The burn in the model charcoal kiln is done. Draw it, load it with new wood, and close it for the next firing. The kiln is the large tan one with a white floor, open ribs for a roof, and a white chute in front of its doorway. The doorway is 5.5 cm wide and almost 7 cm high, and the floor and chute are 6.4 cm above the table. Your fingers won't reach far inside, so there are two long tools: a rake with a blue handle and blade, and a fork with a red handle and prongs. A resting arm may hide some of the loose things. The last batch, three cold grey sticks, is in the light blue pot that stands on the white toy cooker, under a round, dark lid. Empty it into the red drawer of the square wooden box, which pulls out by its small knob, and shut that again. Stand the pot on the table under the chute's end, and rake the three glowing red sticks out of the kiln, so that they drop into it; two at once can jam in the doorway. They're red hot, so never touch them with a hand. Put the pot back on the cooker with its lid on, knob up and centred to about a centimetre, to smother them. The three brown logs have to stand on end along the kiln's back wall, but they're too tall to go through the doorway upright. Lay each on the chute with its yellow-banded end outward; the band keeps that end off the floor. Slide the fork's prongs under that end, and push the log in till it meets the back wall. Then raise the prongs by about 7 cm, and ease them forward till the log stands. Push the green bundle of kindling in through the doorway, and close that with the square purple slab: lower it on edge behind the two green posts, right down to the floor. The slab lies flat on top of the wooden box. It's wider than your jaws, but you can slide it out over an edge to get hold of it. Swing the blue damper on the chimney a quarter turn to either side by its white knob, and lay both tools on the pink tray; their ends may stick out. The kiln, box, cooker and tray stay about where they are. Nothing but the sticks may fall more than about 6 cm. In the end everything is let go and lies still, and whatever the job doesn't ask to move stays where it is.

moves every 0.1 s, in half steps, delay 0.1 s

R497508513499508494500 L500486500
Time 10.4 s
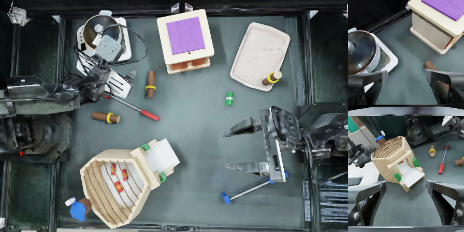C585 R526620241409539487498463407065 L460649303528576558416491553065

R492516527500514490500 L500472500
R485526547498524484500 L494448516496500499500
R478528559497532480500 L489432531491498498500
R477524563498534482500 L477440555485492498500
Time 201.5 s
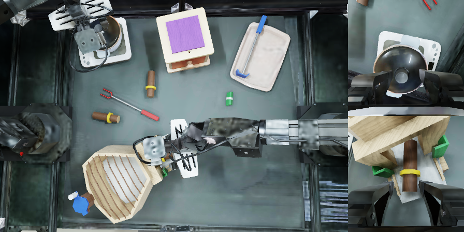C585 R493653233455583468520475405040 L441645323493600497590508542046

R512468516 L510498440499480511500
R512470514 L507498430497474513500
R509472510 L508496442498482509500
R506478509 L511494437498482509500
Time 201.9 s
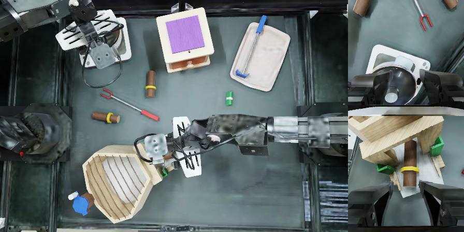C585 R494650234455584468520475405040 L442647313487599493583515553046

R506484507 L509494430497474513500
R506486507 L510492440496480509500
R504488507 L514492433496482509500
R504486507 L513492427497476511500
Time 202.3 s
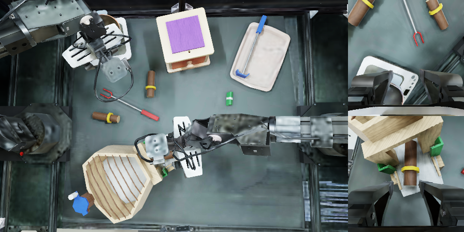C585 R495650234455584468520475405040 L443647303480597489573522564046

R504486507 L509492438498482509500
R504486507 L510496434497482511500
R504486507 L509498428497474513500
R504486507 L510498442496480509500
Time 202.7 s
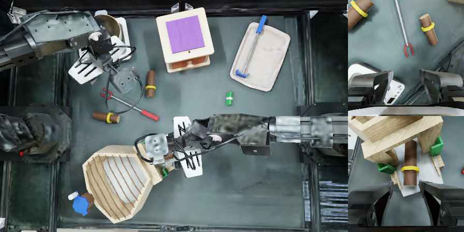C585 R495650234455583468520475405040 L444647292475596484560528575046

R502490508 L511508436495480512500
R501494506 L509516430495474514500
R502498501 L508512442495482512500
L510520440495482512500
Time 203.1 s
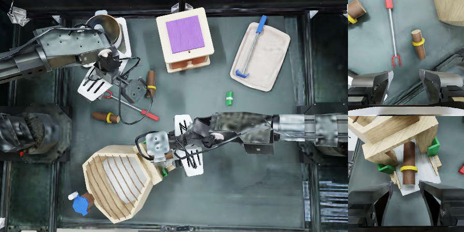C585 R495648235454583469519475405040 L445649282471593478545534582046

L507526438495476514500
L507524447496480509500
L507524453496484507500
L506524457496484507500
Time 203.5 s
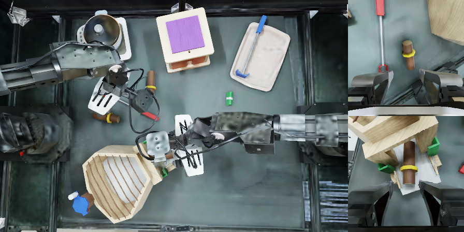C585 R495648235454583469519475405040 L446653273468590472531538587046

L505522462496486507500
L506518466498490507500
L504514474497492505500
L503514481
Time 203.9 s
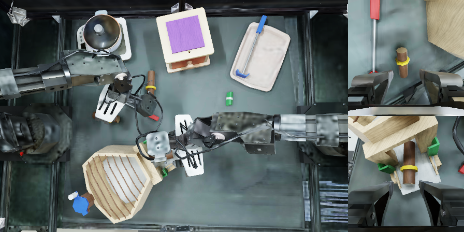C585 R495648235454583469519475405040 L447657267467588467521541589046

L501514485
L499514488
L501514489
L500512490498500500500
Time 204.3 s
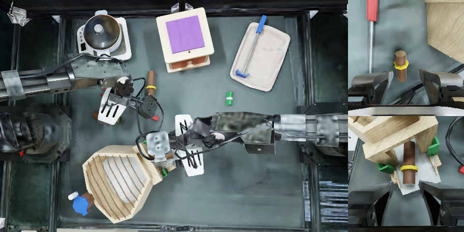C585 R495648235454583469519475405040 L447660266467588466520541589046

R498504500500500498500 L500508492
R500504500 L501502494
R500506498 L501498494
R498504500 L501498496
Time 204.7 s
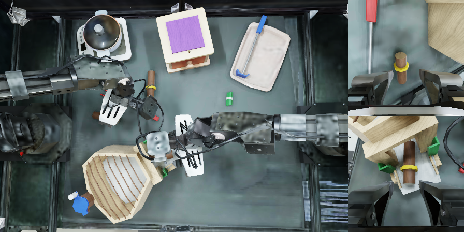C585 R495648235454583469519474405040 L447661265467588466519542589046

R500506500 L501498494
R500506498 L501498494
R498504500 L501498496
R500506500 L501498496
R500506498 L501498494
R498504500 L501498494
R500506500 L501498496
R500506498 L501498494
R498504500 L501498496
R500506500 L501498496
R500506500 L501498496
R498504499 L501498496
R498504500 L501498496
R500506498 L501498496
R500506500 L501498496
R500506500 L499512494500500500500
R498504500 L498528492500498500500
R498504500 L496538493500496500500
R500506500 L496536493
R500506500 L497530495500496500500
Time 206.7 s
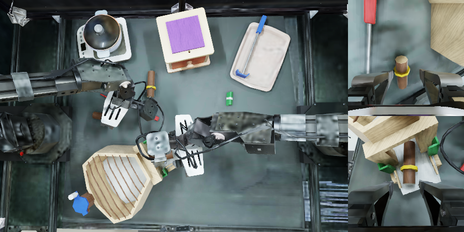C585 R495648235454583469519474405040 L447666264467588465518542589046

R500506500 L497524497
R498504500 L497520497
R498504500 L498518499500496500500
R500506498 L498518499
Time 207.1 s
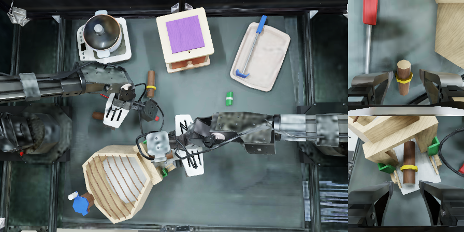C585 R495648235454583469519474405040 L446670264468588465516542589046

R500506500 L497516497
R500506500 L498516499
R500506500 L498510499
R498504499 L498506499
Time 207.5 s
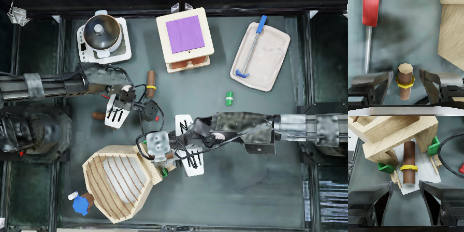C585 R495648235454583469519474405040 L446673263468588464515542590046

R498504500 L496502499
R500504498
R498506500
hold
hold
R500504498
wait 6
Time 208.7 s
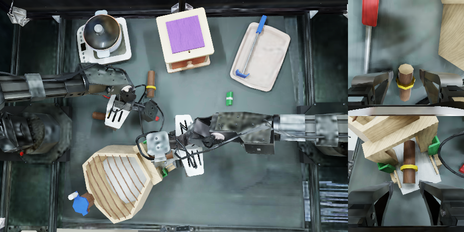C585 R496649235455583468519474405040 L446673263468588464515542590046

hold
hold
hold
hold
L500500502500500500460
